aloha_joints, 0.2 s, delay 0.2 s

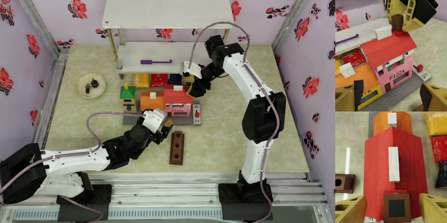R joints 16 113 104 -69 -36 -68, 374 -96 189, 0 61 -79, 100 -3 -2, 52. L joints -65 72 30 25 -30 -4, 239 13 191, 82 -50 -27, -54 -83 -10, 61. Camera -166 -4 952, 49 -1 -87, -1 -100 0
[-1.129, 1.251, 0.519, 0.429, -0.530, -0.063, 0.65, 0.284, 1.966, 1.824, -1.209, -0.632, -1.178, 0.56]

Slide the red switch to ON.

[-1.129, 1.251, 0.519, 0.429, -0.530, -0.063, 0.64, 0.245, 1.962, 1.920, -1.319, -0.646, -1.221, 0.56]
